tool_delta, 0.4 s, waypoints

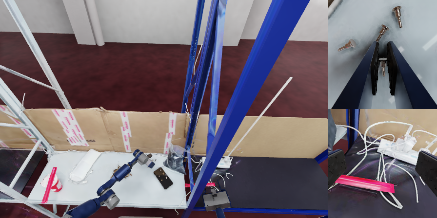R 349 1154 428, 2 37 93, 96 -27 9, 86. L -83 1265 634, 24 93 26, 73 0 -68, 9. Camera 1281, 2 71 70, 100 -2 0

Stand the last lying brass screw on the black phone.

R500500500500500500500 L500500500500500500494
